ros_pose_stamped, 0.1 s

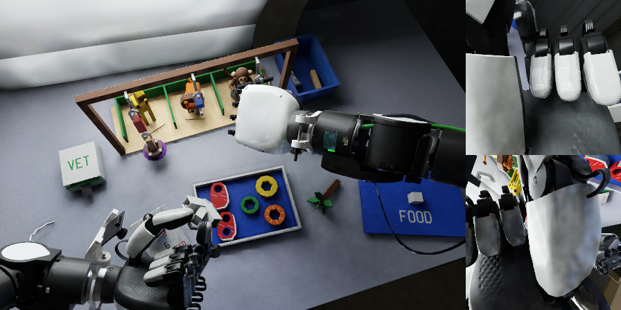R 455 -94 116, 16 -9 -98, -59 -81 -2, 11, tips 24 92 78, 27 58 83, 23 74 8, 41 72 -2, 58 70 -13. L 317 59 189, 69 -72 -1, -70 -67 -24, 14, tips 35 -91 67, 36 -55 75, 15 -76 6, 30 -74 -6, 46 -72 -18. Camera 225 27 636, 36 -7 -93, -20 -98 0
right_pose: {position: {x: 0.4549, y: -0.0937, z: 0.1161}, orientation: {x: 0.946, y: -0.312, z: 0.092, w: 0.019}}
right_gripper: {position: 0.0109}
right_thumb: {thumb_x: 0.0237, thumb_y: 0.0916, thumb_z: 0.0779}
right_index: {index_x: 0.0273, index_y: 0.0585, index_z: 0.0827}
right_middle: {middle_x: 0.0232, middle_y: 0.0744, middle_z: 0.0080}
right_ring: {ring_x: 0.0405, ring_y: 0.0720, ring_z: -0.0023}
right_little: {little_x: 0.0577, little_y: 0.0696, little_z: -0.0131}
left_pose: {position: {x: 0.3167, y: 0.0595, z: 0.1889}, orientation: {x: 0.615, y: -0.357, z: 0.675, w: 0.194}}
left_gripper: {position: 0.0136}
left_thumb: {thumb_x: 0.0348, thumb_y: -0.0907, thumb_z: 0.0674}
left_index: {index_x: 0.0358, index_y: -0.0553, index_z: 0.0746}
left_middle: {middle_x: 0.0149, middle_y: -0.0759, middle_z: 0.0057}
left_ring: {ring_x: 0.0301, ring_y: -0.0742, ring_z: -0.0056}
left_little: {little_x: 0.0456, little_y: -0.0724, little_z: -0.0179}

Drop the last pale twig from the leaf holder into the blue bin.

right_pose: {position: {x: 0.4694, y: -0.1264, z: 0.1089}, orientation: {x: 0.948, y: -0.288, z: 0.131, w: 0.019}}
right_gripper: {position: 0.0000}
right_thumb: {thumb_x: 0.0236, thumb_y: 0.0923, thumb_z: 0.0781}
right_index: {index_x: 0.0273, index_y: 0.0581, index_z: 0.0829}
left_pose: {position: {x: 0.3166, y: 0.0595, z: 0.1888}, orientation: {x: 0.616, y: -0.358, z: 0.675, w: 0.194}}
left_gripper: {position: 0.0000}
left_thumb: {thumb_x: 0.0349, thumb_y: -0.0909, thumb_z: 0.0674}
left_index: {index_x: 0.0358, index_y: -0.0551, index_z: 0.0747}
